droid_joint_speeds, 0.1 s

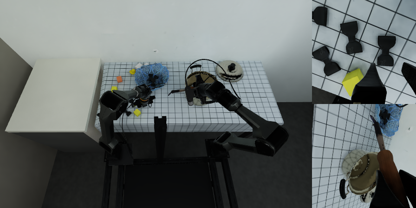R joints 38 66 -56 -17 50 -59, 257 -157 279, 56 17 -81, 78 21 59, 30. L joints -36 110 -59 19 39 -71, 304 129 40, 20 8 -98, 34 -94 -1, 50. Camera -197 43 1008, 46 1 -89, -3 -100 -2

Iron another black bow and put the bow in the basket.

[0.00, 0.00, 0.00, 0.00, 0.00, 0.00, 1.00, -0.01, 0.07, 0.05, 0.05, -0.11, -0.07, 0.49]
